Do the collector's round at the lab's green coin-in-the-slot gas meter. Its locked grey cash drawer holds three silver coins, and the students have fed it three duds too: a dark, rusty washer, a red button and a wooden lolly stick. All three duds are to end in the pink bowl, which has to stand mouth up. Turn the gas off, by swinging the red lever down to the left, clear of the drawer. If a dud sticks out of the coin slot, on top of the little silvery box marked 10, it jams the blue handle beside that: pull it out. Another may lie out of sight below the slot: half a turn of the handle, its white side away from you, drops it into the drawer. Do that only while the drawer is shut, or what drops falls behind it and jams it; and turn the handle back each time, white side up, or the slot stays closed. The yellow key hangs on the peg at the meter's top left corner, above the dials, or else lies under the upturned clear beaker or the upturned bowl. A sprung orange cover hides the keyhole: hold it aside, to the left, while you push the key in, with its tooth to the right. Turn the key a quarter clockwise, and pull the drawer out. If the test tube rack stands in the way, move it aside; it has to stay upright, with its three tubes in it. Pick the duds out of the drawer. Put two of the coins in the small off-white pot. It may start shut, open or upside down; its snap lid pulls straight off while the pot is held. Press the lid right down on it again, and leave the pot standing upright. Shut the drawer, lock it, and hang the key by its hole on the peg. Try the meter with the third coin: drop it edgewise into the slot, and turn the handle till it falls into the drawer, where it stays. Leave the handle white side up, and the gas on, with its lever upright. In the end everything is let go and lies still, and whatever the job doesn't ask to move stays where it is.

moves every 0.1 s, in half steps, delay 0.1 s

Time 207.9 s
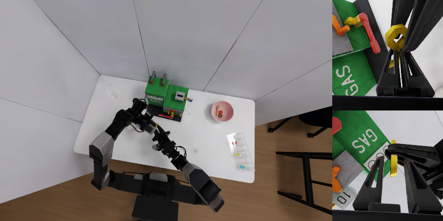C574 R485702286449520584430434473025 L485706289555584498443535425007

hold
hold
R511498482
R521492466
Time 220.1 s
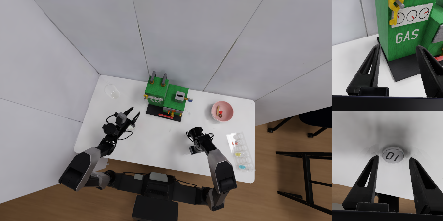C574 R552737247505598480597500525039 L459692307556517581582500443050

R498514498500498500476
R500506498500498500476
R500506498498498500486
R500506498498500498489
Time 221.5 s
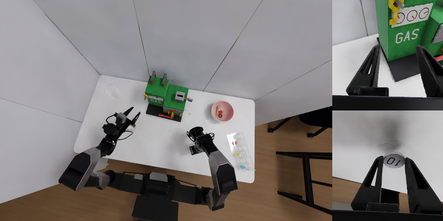C574 R552733247505598480597500525027 L459692307556517581582500443050

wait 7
R490486524514504498490
R482474548528506497490
R474462563538506497490
R473454566540508499490
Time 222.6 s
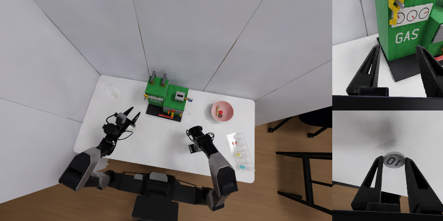C574 R550730252506599490597496523027 L459692307556517581582500443050

R471450566543508501490
R468448564543508503490
R468448564541508501490
R470448564541508501490
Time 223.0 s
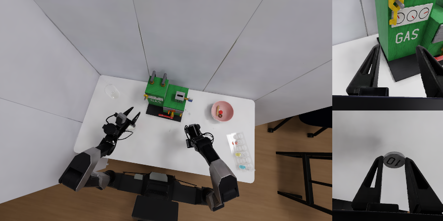C574 R545721264506598517599491515027 L459692307556517581582500443050

R470452564541508501490
R470452562541508501490
R468450562541508501490
R468448562541508501490
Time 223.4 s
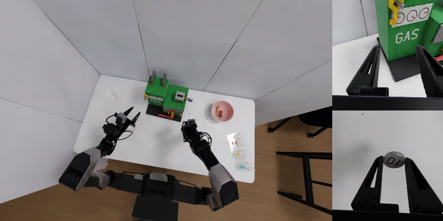C574 R540712277508590542599488506027 L459692307556517581582500443050

R468448562541508501490
R468450562541508501490
R468454562539508501490
R468456562537508502490
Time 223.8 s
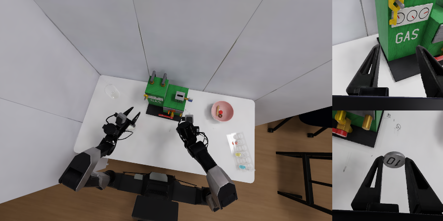C574 R534702289511575566599488497027 L459692307556517581582500443050

R468456562537510502490
R466456561539510501490
R466460563539508501490
R466462563537506502490
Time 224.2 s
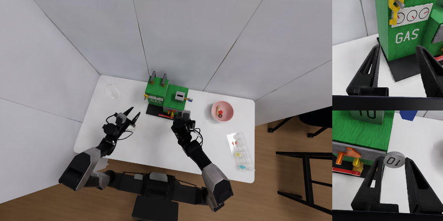C574 R529691301515554582599492487027 L459692307556517581582500443050

R468462562536508500490
R470462560536510500490
R475476557531510501490
R484490549523508502490
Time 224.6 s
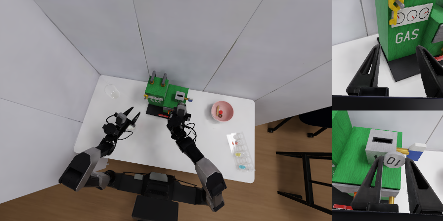C574 R524681313520531593598497480027 L459692307556517581582500443050

R491500542516506501490
R497504529510504500490
R502508524
R506510523
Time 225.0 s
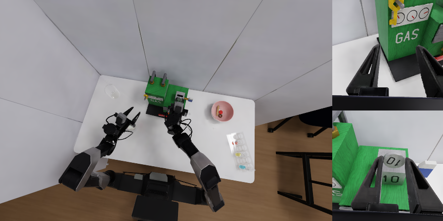C574 R521680319522522595597500478027 L459692307556517581582500443050

R508508523
R508512521
R507512519
R507510519
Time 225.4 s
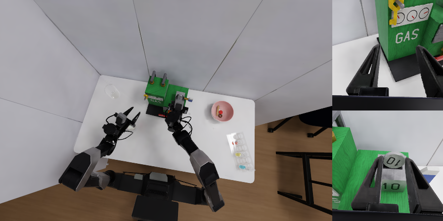C574 R522680323522521595597500477027 L459692307556517581582500443050

R505510519500502500490
R504508513
R503510508
R503506504
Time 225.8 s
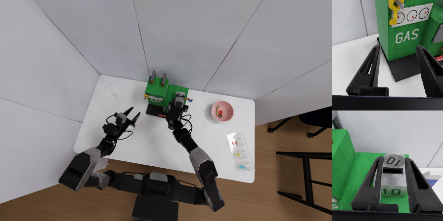C574 R523681325523521595597501476027 L459692307556517581582500443050

R503504504
R503502504
R503504504
R502502502
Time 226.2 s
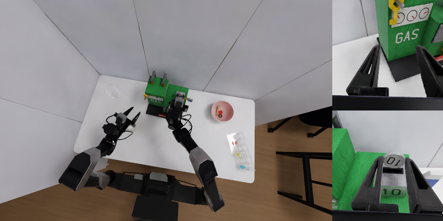C574 R523681325523521595597500476027 L459692307556517581582500443050

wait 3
R503506504
R503512506
R503514506
R501516504
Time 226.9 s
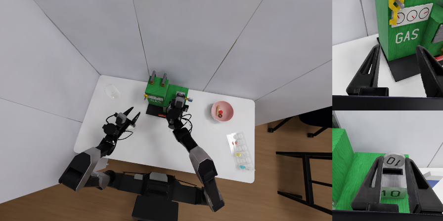C574 R523682326524521595597501476027 L459692307556517581582500443050

R500516502
R500514502
R500514502
R500516500
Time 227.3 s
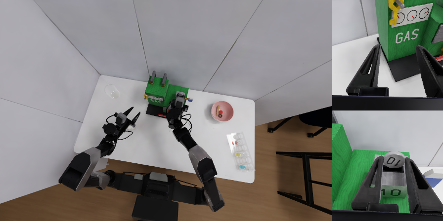C574 R524684327524521595597501476027 L459692307556517581582500443050

R500514500
R500514500
R500514500
R500512500
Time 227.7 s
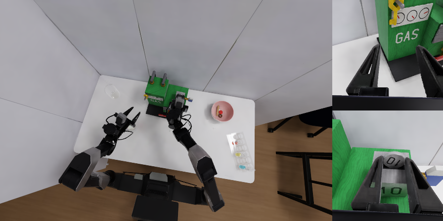C574 R524687327524521595597501476027 L459692307556517581582500443050

R498508500
R500506500
R500506500
R500506500
R500506498
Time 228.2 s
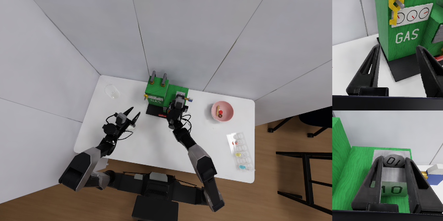C574 R524687327523521595597501476027 L459692307556517581582500443050

R500504498
hold
hold
R500502500500500498514
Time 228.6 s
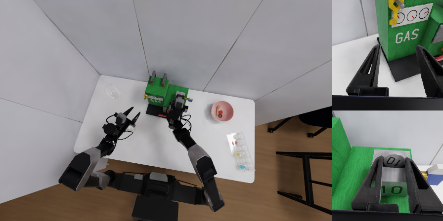C574 R524687327523520595597501476027 L459692307556517581582500443050

R500502500500500498511
R500502500500500500508
hold
hold
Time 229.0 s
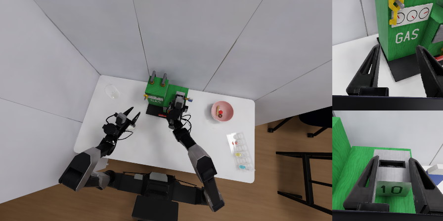C574 R523687327523520595597500476038 L459692307556517581582500443050

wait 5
R496490487
R494476475
R497472450498498498500
R498470431500494500500
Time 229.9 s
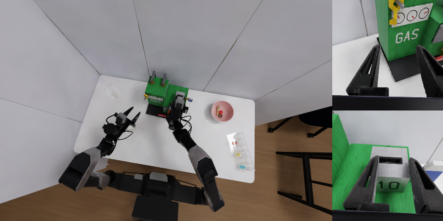C574 R524687324524522595597499476038 L459692307556517581582500443050

R503468435
R528464452500490502500
R553458468498484500500
R577452475500484500500
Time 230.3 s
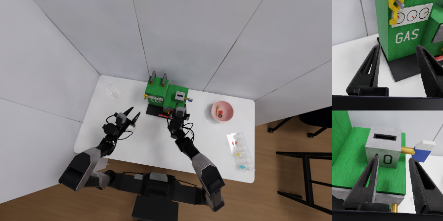C574 R525688314517527595599495483038 L459692307556517581582500443050

R584452469502486502500
R580458460500486500500
R576462457500486500500
R571464451502484500500
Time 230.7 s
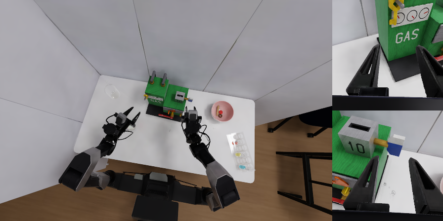C574 R538686307505532595600493497038 L459692307556517581582500443050

R566472446500480500500
R555474454502484500500
R549478467502480498500
R540492475497472496500
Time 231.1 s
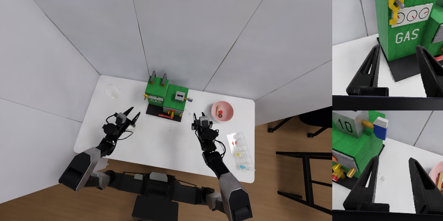C574 R547685298491535593599492513038 L459692307556517581582500443050

R542502487493470497500
R540506495493470497500
R536504506496470499500
R533506513496470499500
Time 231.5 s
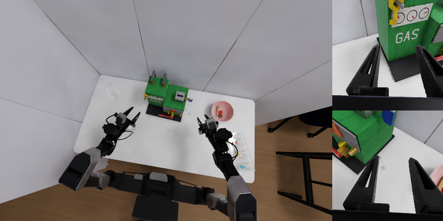C574 R552689295469542585592491538038 L459692307556517581582500443050

R535504512498468502500
R538502510501468506500
R542496511504470510500
R543492513506470513500
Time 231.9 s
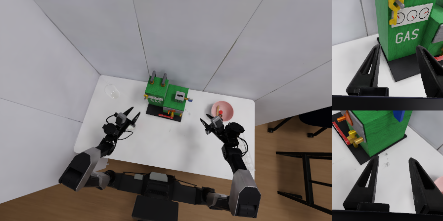C574 R556690295447542574579494560038 L459692307556517581582500443050

R535490524511472514500
R528492534511472514500
R507496554511472514500
R492500572511474514500
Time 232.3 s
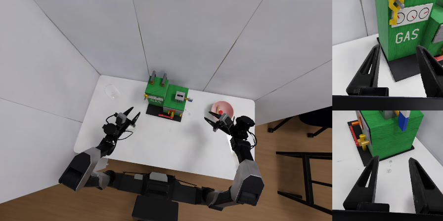C574 R560688298428532562564497577038 L459692307556517581582500443050

R489508555508484509500
R476520549505484507500
R465514547505482507500
R462510549507482507500
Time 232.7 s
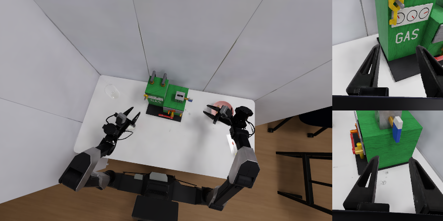C574 R558689308419524553555498584038 L459692307556517581582500443050

R467516542505486507500
R478510526505492503500
R481508520504492501500
R481500518505492503500
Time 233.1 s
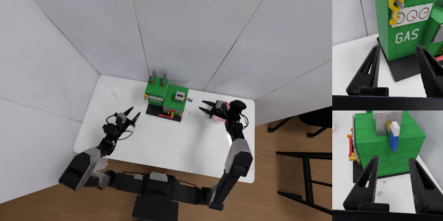C574 R553692315414520547548499588038 L459692307556517581582500443050

R480498516507492503500
R482502513506492501500
R484500513506494501500
R484498513504494501500
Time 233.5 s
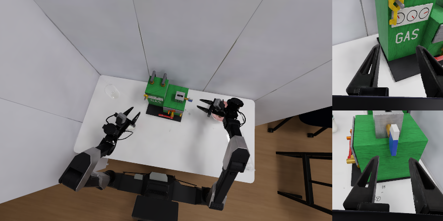C574 R550693317412518544544499590038 L459692307556517581582500443050

R486498511504494501500
R486496511507494503500
R489496508504496501500
R492494503
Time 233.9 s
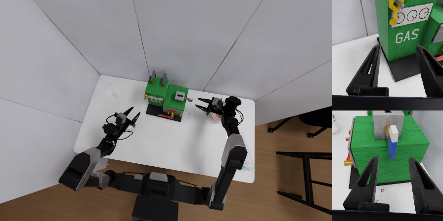C574 R548694319410516541542499591038 L459692307556517581582500443050

R496490501
R496488501
R496488501
R496488501
R498490500
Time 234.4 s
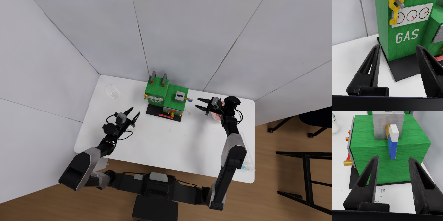C574 R547695319410516541541499591038 L459692307556517581582500443050

R500492502
R500494500
hold
hold
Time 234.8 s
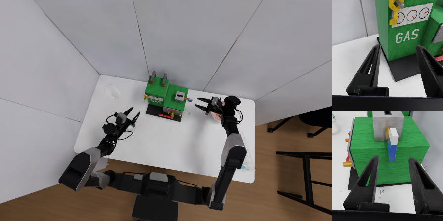C574 R547694319410516541541498591038 L459692307556517581582500443050

hold
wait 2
R487502504
R475502508
R469506509
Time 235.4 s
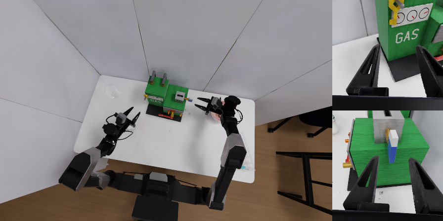C574 R546693320410516541541497591038 L459692307556517581582500443050

R481506507
R487508506498498500500
R487508508
R485508507
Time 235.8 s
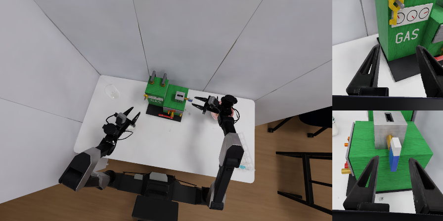C574 R543693321410515540540496592038 L459692307556517581582500443050

R483508507
R485506507
R487506506
R491504506500500500462
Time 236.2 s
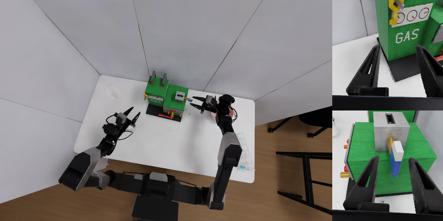C574 R540694322409515540540497592038 L459692307556517581582500443050

R497504505500500500462
R501504504500502500476
R498502498498498500490
R497502496498498500490
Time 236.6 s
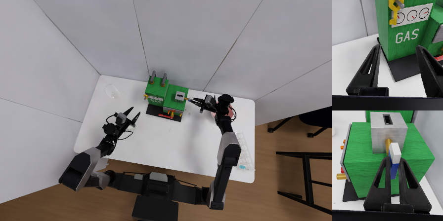C574 R539694323410515541541496591011 L459692307556517581582500443050

R497504496498498500490
R498502498460506517490
R498502498423512534490
R498502498409514540490
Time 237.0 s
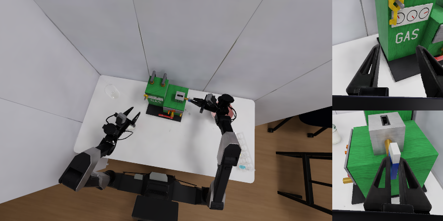C574 R539694323410516541543517589011 L459692307556517581582500443050

R497502496409514540490
R497502496409514540490
R497502496409514540490
R497502494409512540490
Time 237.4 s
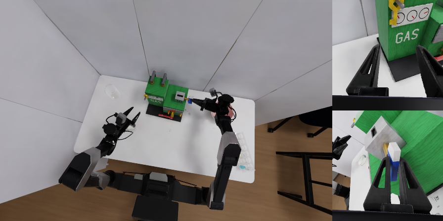C574 R540694323410516541537578551011 L459692307556517581582500443050

R497500494411512540490
R495500495411512540490
R495498497411514540490
R495498497413514539491
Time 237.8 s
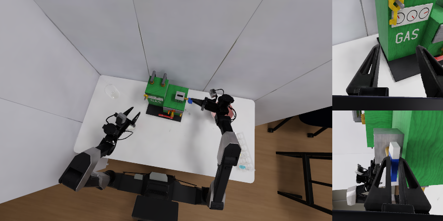C574 R540695323410515541511599487010 L459692307556517581582500443050

R495498497415512537491
R495498497417512537492
R495498497415512537492
R495496497415512537493
